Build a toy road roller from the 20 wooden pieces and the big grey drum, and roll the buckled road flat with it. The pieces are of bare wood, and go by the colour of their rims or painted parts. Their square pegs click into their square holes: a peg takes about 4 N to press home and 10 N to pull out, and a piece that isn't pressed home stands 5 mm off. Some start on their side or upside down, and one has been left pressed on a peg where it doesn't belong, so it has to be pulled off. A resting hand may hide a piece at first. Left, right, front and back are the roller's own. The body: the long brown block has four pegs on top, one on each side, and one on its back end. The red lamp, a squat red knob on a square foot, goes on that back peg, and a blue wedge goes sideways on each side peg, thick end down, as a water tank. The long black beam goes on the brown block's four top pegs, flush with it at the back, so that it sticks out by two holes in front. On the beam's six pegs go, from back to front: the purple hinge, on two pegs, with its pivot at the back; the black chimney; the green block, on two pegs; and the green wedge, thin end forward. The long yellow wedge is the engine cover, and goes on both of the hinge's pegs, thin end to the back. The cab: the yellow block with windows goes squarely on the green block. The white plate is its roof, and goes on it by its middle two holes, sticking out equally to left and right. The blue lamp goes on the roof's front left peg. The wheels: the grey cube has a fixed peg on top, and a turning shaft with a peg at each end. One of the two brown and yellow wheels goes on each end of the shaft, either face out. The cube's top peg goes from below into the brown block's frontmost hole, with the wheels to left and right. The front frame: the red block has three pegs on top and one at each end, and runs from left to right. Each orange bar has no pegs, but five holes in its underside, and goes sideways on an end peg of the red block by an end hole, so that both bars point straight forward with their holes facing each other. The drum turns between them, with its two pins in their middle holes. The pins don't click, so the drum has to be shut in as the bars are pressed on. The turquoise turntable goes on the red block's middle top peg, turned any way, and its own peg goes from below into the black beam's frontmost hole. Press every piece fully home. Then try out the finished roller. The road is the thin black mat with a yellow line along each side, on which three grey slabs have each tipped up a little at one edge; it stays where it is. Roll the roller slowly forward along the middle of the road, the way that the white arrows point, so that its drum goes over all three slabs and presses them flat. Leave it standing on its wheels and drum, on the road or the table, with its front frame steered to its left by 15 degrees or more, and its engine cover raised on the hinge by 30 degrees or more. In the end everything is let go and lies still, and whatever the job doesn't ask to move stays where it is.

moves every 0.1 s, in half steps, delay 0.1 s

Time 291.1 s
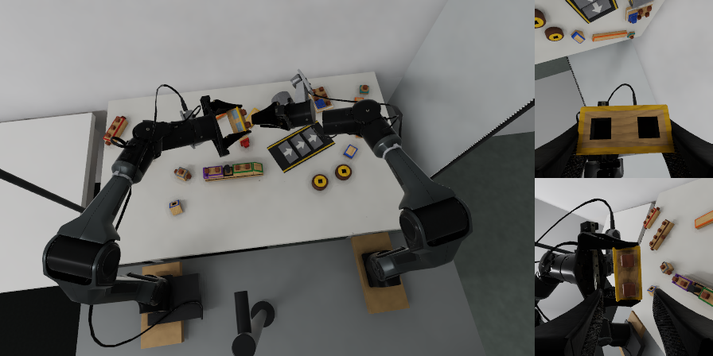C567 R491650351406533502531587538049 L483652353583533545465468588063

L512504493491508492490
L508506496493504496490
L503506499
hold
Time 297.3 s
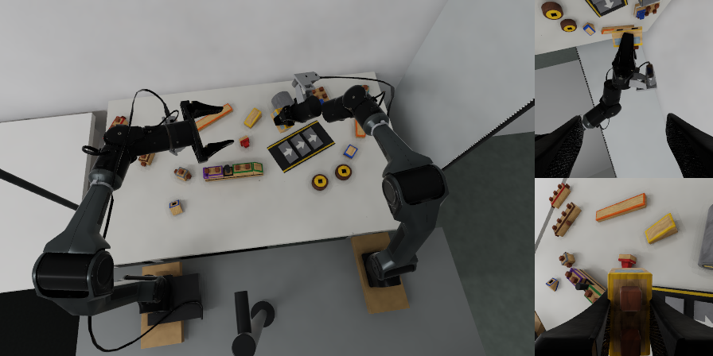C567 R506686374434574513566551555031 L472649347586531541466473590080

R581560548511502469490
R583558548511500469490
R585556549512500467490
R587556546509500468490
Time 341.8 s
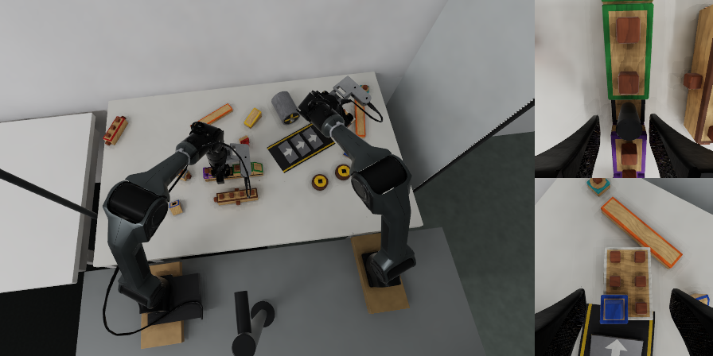C567 R551702389540586531563499422081 L460716346500600502513502401048

L496534495
L496532495
L496532495
L496534495
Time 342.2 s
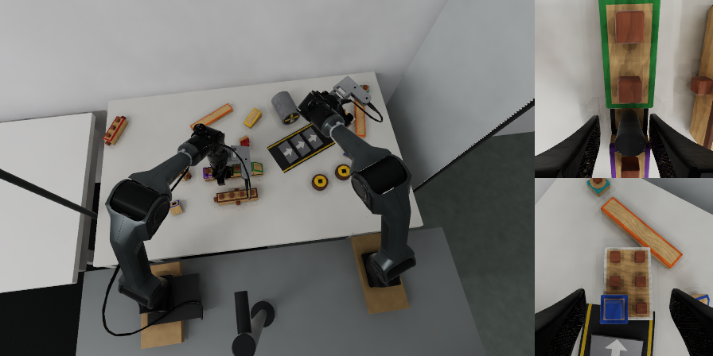C567 R551702389540586531563499422081 L460719347500600503513502401048

L496530495
L496526492
L496522492
L496520492
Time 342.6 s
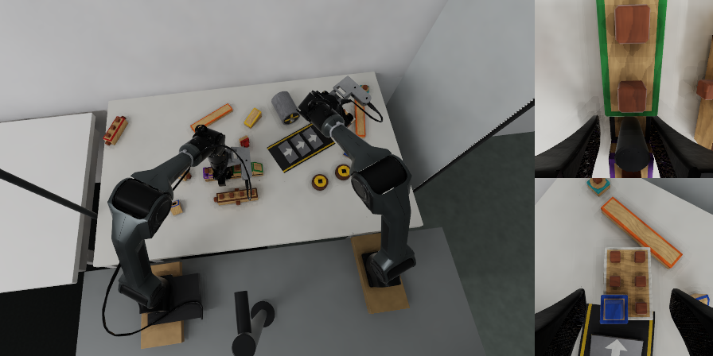C567 R551702389540586531563499422081 L460721347500600502514502401048

L494518494
L494516494
L496516492
L496516492494500501460
L496514495494500501460
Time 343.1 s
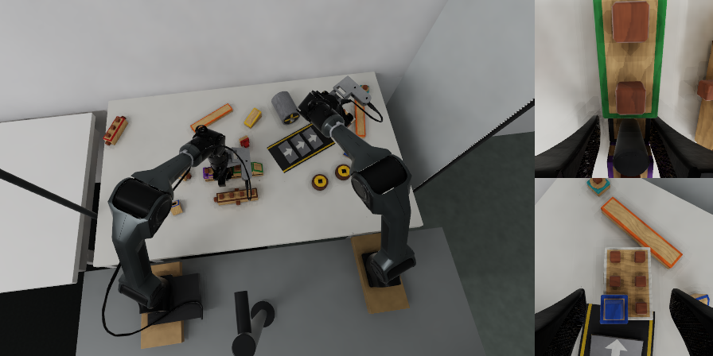C567 R551702389540586531563499422081 L460722346500600502513502401041

L498508496497500501466
L499506497497500501470
L499508497497500501470
L499506497497500501470
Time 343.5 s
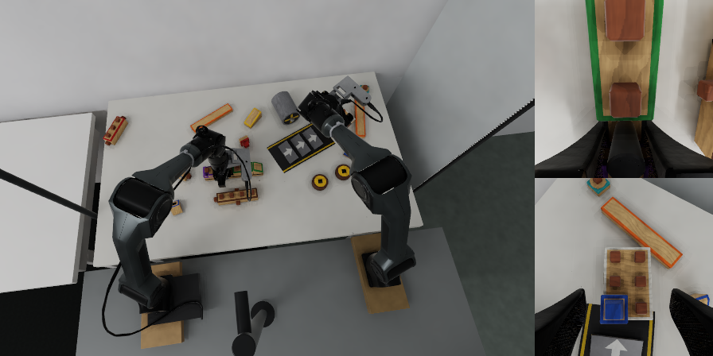C567 R551702389540586531563499422081 L460723346500600501513501401031

L499506497
L499506497
L499506497
L499506497
L499506497
L499506497
L499506497
L499506497
L499480497
L499456494
L518432488505498496490
L533410483516498494490
L552404479528494487490
L564414468532494485490
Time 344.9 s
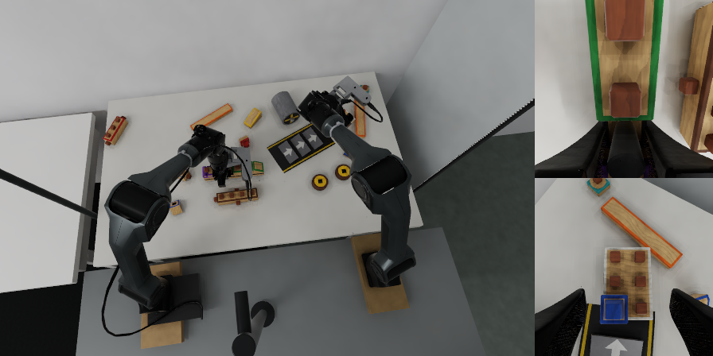C567 R551702389540586531563499422081 L462716344501600502514502401031

L545442479525496488490
L526460498520498492490
L511472509513498494490
L507474512511500498490
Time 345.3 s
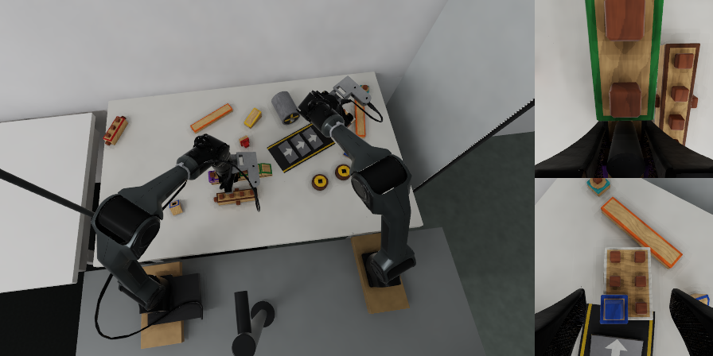C567 R551702389540586531563499422081 L468711339505599509517508402031

L507474512511500498490
L507474512511500498490
L508478510509500497490
L507486507507500497490
